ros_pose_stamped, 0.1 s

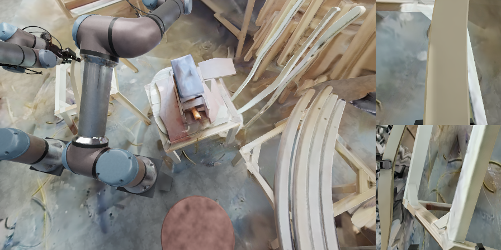R 662 27 542, -57 64 -51, 42 -31 -86, 56. L 536 342 535, 33 -24 -91, 28 -90 34, 41. Camera -30 -523 1264, 36 17 -92, 21 -97 -10
right_pose: {position: {x: 0.6620, y: 0.0269, z: 0.5416}, orientation: {x: -0.794, y: -0.351, z: 0.152, w: 0.471}}
right_gripper: {position: 0.0557}
left_pose: {position: {x: 0.5365, y: 0.3418, z: 0.5346}, orientation: {x: 0.963, y: 0.167, z: 0.146, w: 0.150}}
left_gripper: {position: 0.0412}

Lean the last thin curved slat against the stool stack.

right_gripper: {position: 0.0554}
left_pose: {position: {x: 0.5653, y: 0.2160, z: 0.5209}, orientation: {x: 0.954, y: 0.134, z: 0.227, w: 0.145}}
left_gripper: {position: 0.0009}
